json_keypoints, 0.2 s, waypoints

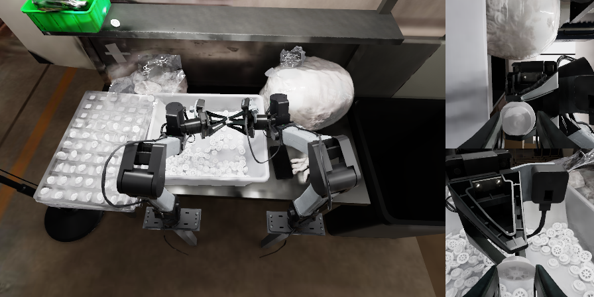R 321 22 193, 11 98 -19, 99 -12 -2, 27. L 322 52 195, 30 -95 -9, 1 -9 100, 27. Camera -178 38 901, 48 1 -88, 4 -100 0
{"right": {"points": [307.7, -95.4, 215.2, 297.6, 24.5, 193.5, 344.0, 19.1, 192.4]}, "left": {"points": [285.1, 165.6, 205.5, 321.9, 49.8, 218.7, 321.3, 53.8, 171.9]}}

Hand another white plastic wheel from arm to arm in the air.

{"right": {"points": [307.7, -95.4, 215.2, 299.0, 24.3, 193.4, 342.6, 19.2, 192.4]}, "left": {"points": [284.5, 163.9, 205.3, 321.4, 47.7, 222.1, 320.6, 52.4, 167.8]}}
